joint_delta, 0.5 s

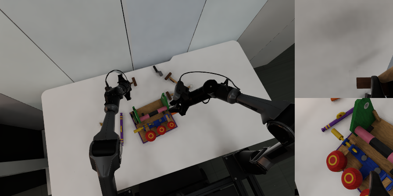R joints 13 114 -65 58 45 -69, 339 -55 183, 8 68 -73, 74 -53 -42, 39. L joints -22 145 -107 -26 27 -84, 566 105 69, 48 -35 -81, 87 4 50, 9. Camera 197 119 916, 29 -10 -95, -33 -94 0

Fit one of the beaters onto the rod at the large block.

R443435570624561601499 L474411617643366579491
